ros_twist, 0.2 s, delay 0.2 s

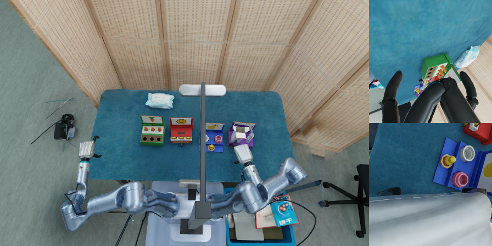R 303 -246 171, 23 43 -87, 89 27 37, 95, tips -14 74 136, -24 155 144, -25 80 84, -39 82 69, -57 80 62. L 316 548 179, 44 -54 -72, 89 20 41, 95, tips 37 72 136, 54 153 144, 46 80 85, 53 84 62, 67 80 48. Camera -134 30 1366, 47 1 -88, 3 -100 0

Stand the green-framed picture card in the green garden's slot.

right_twist: {linear: {x: 0.000, y: 0.000, z: 0.000}, angular: {x: 0.00, y: 0.00, z: 0.00}}
right_gripper: {position: 0.102}
right_thumb: {thumb_x: 0.000, thumb_y: 0.000, thumb_z: 0.000}
right_index: {index_x: 0.000, index_y: 0.000, index_z: 0.000}
right_middle: {middle_x: 0.000, middle_y: 0.000, middle_z: 0.000}
right_ring: {ring_x: 0.000, ring_y: 0.000, ring_z: 0.000}
right_little: {little_x: 0.000, little_y: 0.000, little_z: 0.000}
left_twist: {linear: {x: -0.014, y: 0.008, z: -0.021}, angular: {x: 0.08, y: -0.02, z: 0.05}}
left_gripper: {position: 0.101}
left_thumb: {thumb_x: 0.000, thumb_y: 0.000, thumb_z: 0.000}
left_index: {index_x: 0.000, index_y: 0.000, index_z: 0.000}
left_middle: {middle_x: 0.000, middle_y: 0.000, middle_z: 0.000}
left_ring: {ring_x: 0.000, ring_y: 0.000, ring_z: 0.000}
left_little: {little_x: 0.000, little_y: 0.000, little_z: 0.000}
